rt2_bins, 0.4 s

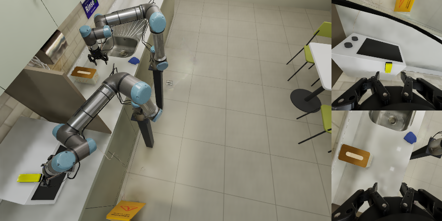R 373 73 309, -1 -1 -100, -95 -32 1, 79. L 285 937 406, 68 20 -71, -28 96 0, 71. Camera -353 928 1293, 10 -47 -87, -98 -21 0

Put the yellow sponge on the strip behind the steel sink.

0 128 128 128 128 128 128 24 155 137 109 128 129 122 52
